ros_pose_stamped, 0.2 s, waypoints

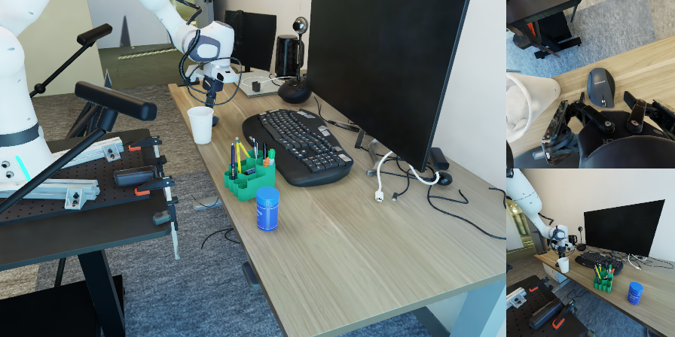R 545 306 31, -20 6 -98, 26 96 1, 89. Camera 335 -1006 599, 24 82 -52, 96 -28 0
pose: {position: {x: 0.5446, y: 0.3064, z: 0.0308}, orientation: {x: -0.132, y: -0.986, z: -0.018, w: 0.103}}
gripper: {position: 0.0886}

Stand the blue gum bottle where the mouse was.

pose: {position: {x: 0.5382, y: 0.2945, z: 0.1349}, orientation: {x: -0.131, y: -0.986, z: -0.013, w: 0.105}}
